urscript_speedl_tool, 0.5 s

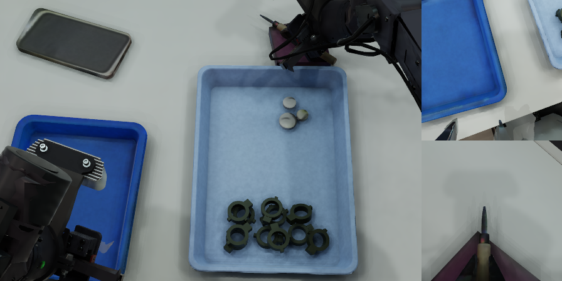R 83 832 602, -53 73 44, 65 2 76, 10. L -170 718 251, 15 91 38, 93 0 -36, 36. Camera 860, -3 89 46, 100 3 0

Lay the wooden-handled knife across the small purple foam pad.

speedl(in_tool([-0.001, 0.000, 0.000, 0.00, 0.00, 0.00]), a=5) # right
rq_move(188) # right
speedl(in_tool([0.001, 0.000, -0.001, 0.00, 0.00, 0.00]), a=5) # left
rq_move(155) # left
